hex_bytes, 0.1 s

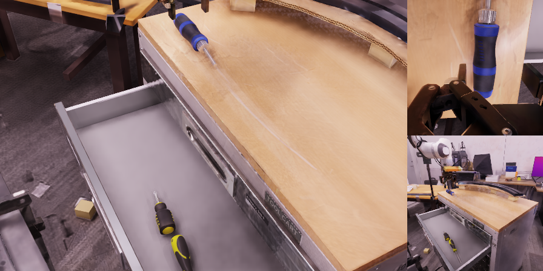R -30 470 864, -1 100 1, -90 -1 -44, 68. Camera 539, 0 68 73, 100 0 0

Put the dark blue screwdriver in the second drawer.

8008008008008008003A8
